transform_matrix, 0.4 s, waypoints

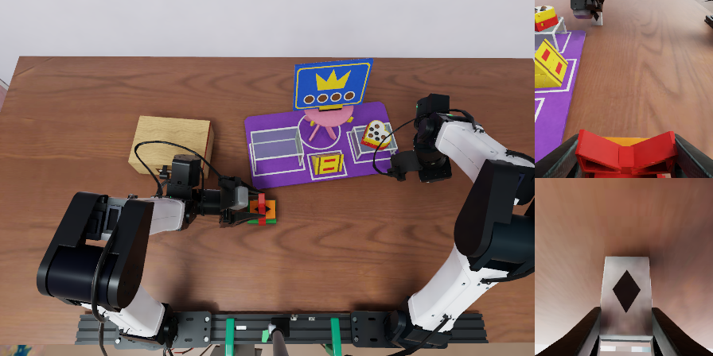R 366 -394 51, 0 -50 -87, 100 0 0, 29. L 266 48 83, 3 -97 -26, -100 -3 0, 50. Camera 67 36 793, 35 -1 -94, 0 -100 1
right matrix: -0.005 1.000 0.000 0.366 0.868 0.005 -0.496 -0.394 -0.496 -0.002 -0.868 0.051; gripper: 0.029
left matrix: 0.007 -1.000 0.027 0.266 -0.259 -0.028 -0.966 0.048 0.966 0.000 -0.259 0.083; gripper: 0.050

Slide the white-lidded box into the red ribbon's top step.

right matrix: -0.019 1.000 0.006 0.367 0.867 0.020 -0.497 -0.394 -0.497 -0.004 -0.868 0.082; gripper: 0.000
left matrix: 0.021 -1.000 0.020 0.266 -0.271 -0.025 -0.962 0.046 0.962 0.015 -0.271 0.082; gripper: 0.008
